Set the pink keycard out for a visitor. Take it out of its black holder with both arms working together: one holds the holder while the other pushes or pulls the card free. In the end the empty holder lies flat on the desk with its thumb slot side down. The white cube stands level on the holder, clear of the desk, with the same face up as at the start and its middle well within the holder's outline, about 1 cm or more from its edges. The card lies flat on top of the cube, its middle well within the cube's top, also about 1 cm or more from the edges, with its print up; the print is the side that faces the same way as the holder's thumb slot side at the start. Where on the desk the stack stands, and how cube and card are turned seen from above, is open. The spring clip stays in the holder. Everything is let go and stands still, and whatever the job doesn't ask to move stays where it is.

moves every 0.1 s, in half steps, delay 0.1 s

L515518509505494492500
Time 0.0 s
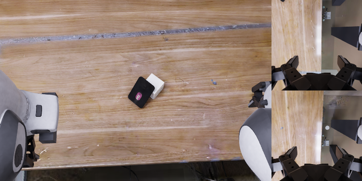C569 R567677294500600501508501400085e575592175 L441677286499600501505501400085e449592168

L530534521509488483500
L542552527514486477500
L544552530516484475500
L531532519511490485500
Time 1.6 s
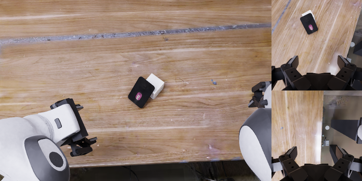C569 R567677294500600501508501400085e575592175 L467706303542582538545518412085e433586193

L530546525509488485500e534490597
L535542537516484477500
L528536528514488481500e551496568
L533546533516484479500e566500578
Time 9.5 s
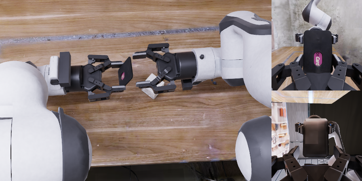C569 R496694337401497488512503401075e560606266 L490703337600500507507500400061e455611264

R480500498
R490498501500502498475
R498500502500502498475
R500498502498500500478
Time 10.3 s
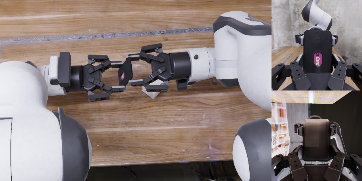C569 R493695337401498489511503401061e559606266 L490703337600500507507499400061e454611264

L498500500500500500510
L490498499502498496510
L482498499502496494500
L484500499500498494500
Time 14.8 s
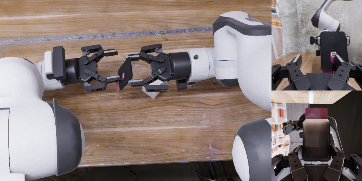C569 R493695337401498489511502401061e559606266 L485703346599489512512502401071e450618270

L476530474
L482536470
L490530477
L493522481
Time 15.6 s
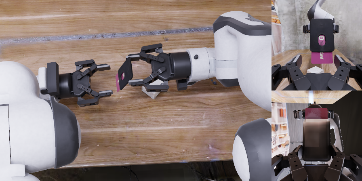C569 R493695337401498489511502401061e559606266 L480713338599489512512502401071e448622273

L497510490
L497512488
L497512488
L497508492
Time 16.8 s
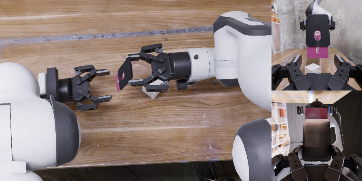C569 R493695337401498489511502401061e559606266 L479716336599489512512502401070e448624274

L526498502500500502495
L524498504
L518496503
L512498503
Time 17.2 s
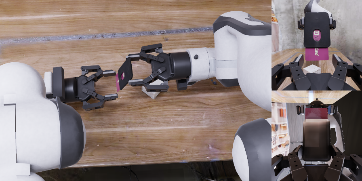C569 R493695337401498489511502401061e559606266 L484716336599490511511502401063e450623273

L508498503498498500477
L504498502498498500477
L500498502500498500480
L500498500500498500489
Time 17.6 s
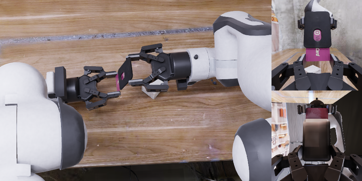C569 R493695337401498489511502401061e559606266 L485716336599490511511502401051e451623273

R502492500 L500500500500498500490
R506486500 L500502500500498500490
R510476501 L498506502500500500490
R512470499 L498510500
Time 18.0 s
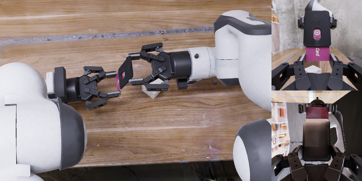C569 R493693338401498489511503401061e559605265 L485716336599490512512502401050e450623273

R514466497 L496512500
R514468497 L496512500
R510474497 L498510500
R508480497 L498508500
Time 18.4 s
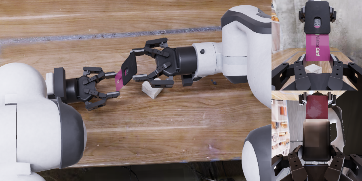C569 R496687338401498489511503401061e561602262 L484717337599490512513501401050e450624274

R506482496 L498508498
R506484496 L498506498
R506484498 L500506498
R506486498 L498506500
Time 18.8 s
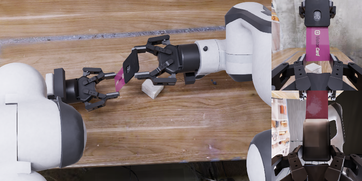C569 R497684338401498489511503401061e562601260 L484718336599490512512501401050e450624274

R508484497 L498506500
R506490496 L498504500
R504496496
hold
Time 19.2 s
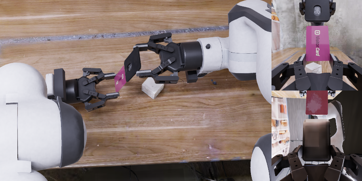C569 R498682338401498489511503401061e563600259 L484719336599490512512502401050e450625275

hold
hold
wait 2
R500516504497502484490 L478500500500500502490
R499532508496504470490 L454500500500500504490
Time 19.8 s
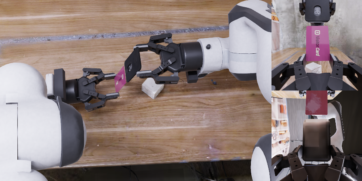C569 R498683338401499489511502401061e563599259 L483719336599490512512502401050e450625275

R491536511497506462490 L436500503501506518490
R485536509497506464490 L437500507501510532490
R483542509497506462490 L447496516503512538490
R485540509497506464490 L451494516501510536490
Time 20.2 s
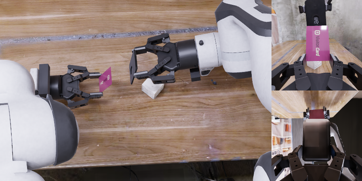C569 R496690340404525492507497400061e561596254 L470720338600506507507505400050e447623274

R485538509497506464490 L445502516501510536490
R485538509497506464490 L442500521501510538490
R483540511497504462490 L448494526501512538490
R483536511497504464490 L452494528501512536490e503484490
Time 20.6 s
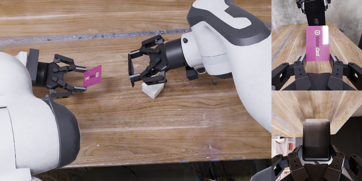C569 R493699342414550495502493400061e558595250 L458720342594533500497507400050e449619271

R485538511495506463490 L451498530501510536490e501490492
R487540511495506463490 L447496532503508536490
R485540511497506462490 L449494534503510536490
R483538511497506462490 L453496536501510536490
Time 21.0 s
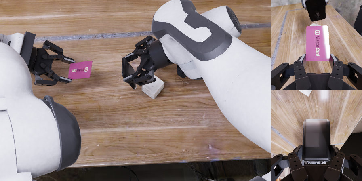C569 R490706343430571496496490401061e553595249 L447719348582557494487507401050e450618270

R485540509497506464490 L455498540501510536490
R487540511497504464490 L453498540501510536490
R491540513497504462490 L455496540501510536490
R489538511497506462490 L457494541501508536490
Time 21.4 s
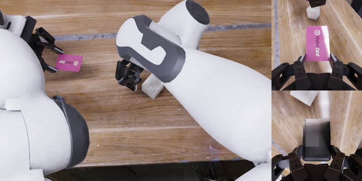C569 R487715345451587496490490401061e546598250 L437719356563577489478504403050e453620271

R487538511497506462490 L465496535502506530490
R489538511497506462490 L472496528502506524490
R489538511497506462490 L485498515501504512490
R489536511497506464490 L496498506
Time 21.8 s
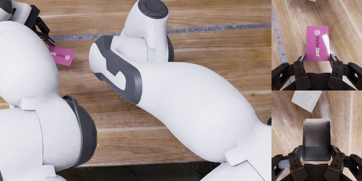C569 R485723346477597495483491402061e536604252 L430718363546588487472500404050e456623273

R491536509497506464490
R491536511497504462490
R491536509497504462490
R491520507498504478490e473536512 Le494494498
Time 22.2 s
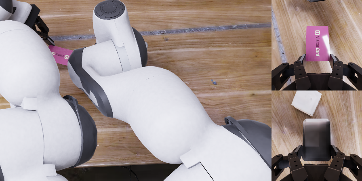C569 R483731347504600493478494403061e526613255 L429718363545588486471500404050e456623273

R498504506e501508512 Le494494498
R504508506499502486490
R500512504499502486490e491520511 Le498498500
R484514499501500492490e493518511 Le498498500
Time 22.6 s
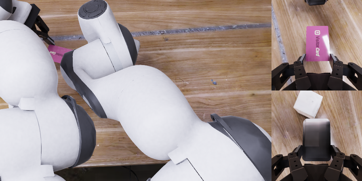C569 R483734348515599492475496403061e523618257 L430718363545588487472500404050e455623273

R492516503499502486490
R505508506499502486490e495522516 Le498498500
R490528505498502476490
R490534501500502480490
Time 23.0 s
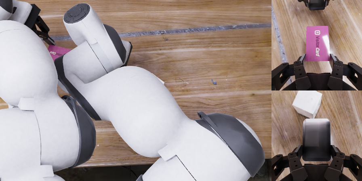C569 R482738348525596491474497404061e520624260 L430718363545588487472500404050e455623273

R491532507499502486490
R491526507500502494490
R498516504
R494514504
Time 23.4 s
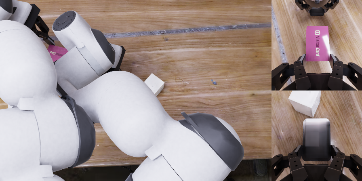C569 R481744349533594490472499404061e516632262 L430718363545588487472500404050e455622273

R496516500
R496516500
R496516502
R496516502
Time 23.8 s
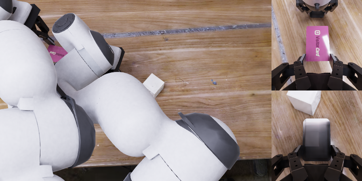C569 R481747349534594490472499404061e516635263 L430718363545588487472500404050e455622273

R496514502
R494508502
R494502502
R496500502
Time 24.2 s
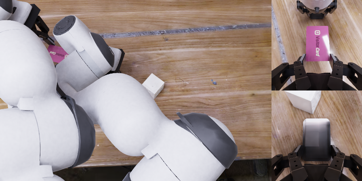C569 R481749349534594490472499404061e515636263 L430718363545588487472500404050e455622273

hold
hold
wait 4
R498500500500500498517
R500500500500500498517
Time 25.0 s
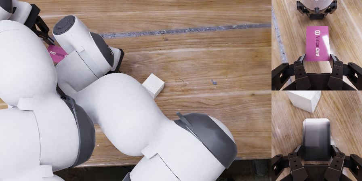C569 R480749349533594490472499404061e515636263 L430718363545588487472500404050e455622273

R502484500500500498517
R504466500500500500509
R510448497502506504508
R517442493505512510507
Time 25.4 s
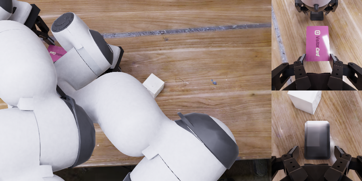C569 R480745349533594490471500404079e516633262 L430718363545588487472500404050e455622273

R535444491509518515505
R549444488509520517500
R559458485509518517500
R561470485509518517500
